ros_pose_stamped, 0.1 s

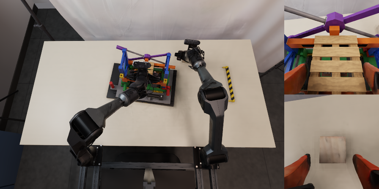R 566 -243 63, 48 -10 -87, -20 -98 1, 77. L 411 13 163, 71 -10 -70, -13 -99 1, 91. Camera 2 -3 980, 33 3 -94, 2 -100 -3
right_pose: {position: {x: 0.5657, y: -0.2425, z: 0.0632}, orientation: {x: 0.963, y: -0.095, z: 0.251, w: 0.027}}
right_gripper: {position: 0.0769}
left_pose: {position: {x: 0.4110, y: 0.0125, z: 0.1631}, orientation: {x: 0.920, y: -0.057, z: 0.385, w: 0.031}}
left_gripper: {position: 0.0913}

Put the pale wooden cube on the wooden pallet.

right_pose: {position: {x: 0.5702, y: -0.2425, z: 0.0596}, orientation: {x: 0.962, y: -0.091, z: 0.256, w: 0.025}}
right_gripper: {position: 0.0770}
left_pose: {position: {x: 0.4111, y: 0.0120, z: 0.1635}, orientation: {x: 0.920, y: -0.057, z: 0.386, w: 0.031}}
left_gripper: {position: 0.0919}
